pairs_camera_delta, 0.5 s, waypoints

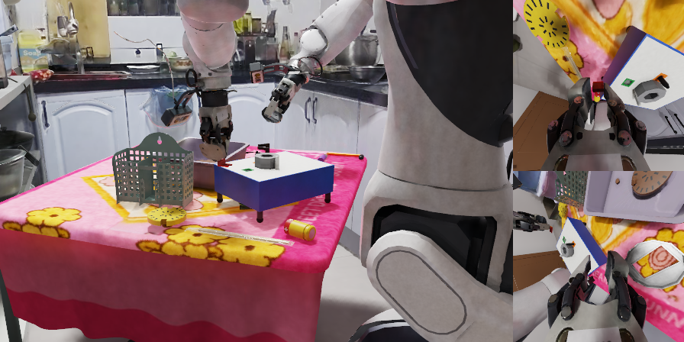R 34 -151 1299, -54 81 -23, 7 32 94, 26. L -83 -32 1033, 5 97 25, 51 -24 82, 20. Camera 395, 0 -96 -28

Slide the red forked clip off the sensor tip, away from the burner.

R: position x=+0 y=+0 z=+0 grip=+1 | L: position x=-10 y=+70 z=-12 rotation rx=+1.0 ry=-10.7 rz=-1.0 grip=-20
